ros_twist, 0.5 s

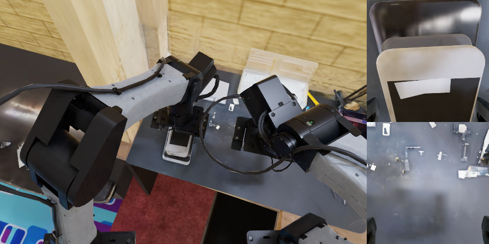R 215 -169 128, 35 -10 -93, -25 -97 2, 98. L 285 16 31, -1 0 -100, -25 -97 0, 86. Camera 0 15 703, 42 -1 -91, -2 -100 0

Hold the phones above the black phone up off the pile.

right_twist: {linear: {x: 0.000, y: 0.000, z: 0.000}, angular: {x: 0.00, y: 0.00, z: 0.00}}
right_gripper: {position: 0.098}
left_twist: {linear: {x: -0.001, y: -0.001, z: -0.001}, angular: {x: 0.00, y: 0.01, z: 0.00}}
left_gripper: {position: 0.081}
